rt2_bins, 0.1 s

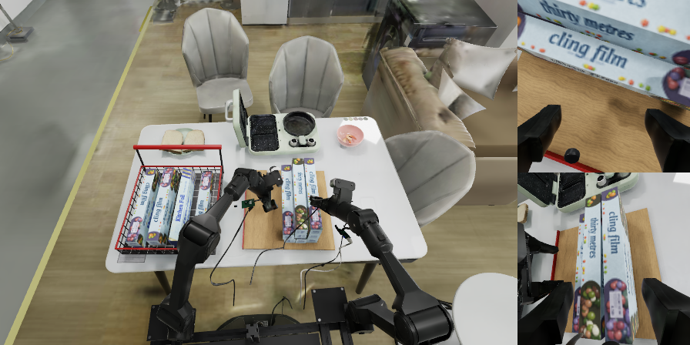R 321 -199 236, 67 23 -70, -3 -94 -34, 68. L 412 -24 121, 16 -42 -89, -97 -24 -6, 83. Camera -118 30 1055, 57 -1 -82, -4 -100 -1

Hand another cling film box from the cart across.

0 128 128 128 128 128 128 48 129 148 134 128 129 144 1
